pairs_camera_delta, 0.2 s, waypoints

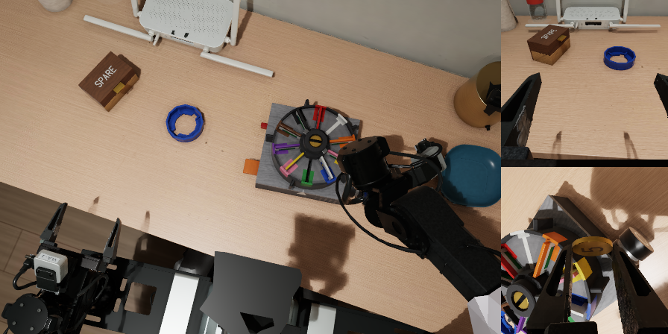R 224 -5 807, 18 -33 93, 46 86 22, 31. L -279 88 773, 26 -92 29, 96 26 -4, 94. Camera 929, 0 -22 -98

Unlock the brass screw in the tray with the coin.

R: position x=-22 y=-12 z=-10 rotation rx=+2.9 ry=+4.0 rz=-8.1 grip=-11
